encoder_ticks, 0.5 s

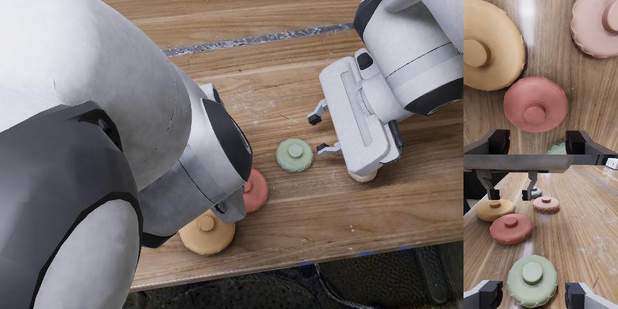R joints 4 30 -9 -128 70 123 -108, 491 -189 64, 0 74 -67, 100 0 0, 50. L joints -19 25 -14 -134 -52 164 -27, 440 -32 73, 0 -37 -93, 100 0 0, 45. Camera 83 34 797, 47 -8 -88, -17 -99 0
2088,2389,1947,596,2847,3447,817,50,1831,2336,1887,526,1456,3914,1745,45

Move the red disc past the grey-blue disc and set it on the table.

2086,2394,1949,601,2844,3447,817,49,1831,2350,1879,531,1445,3925,1754,46
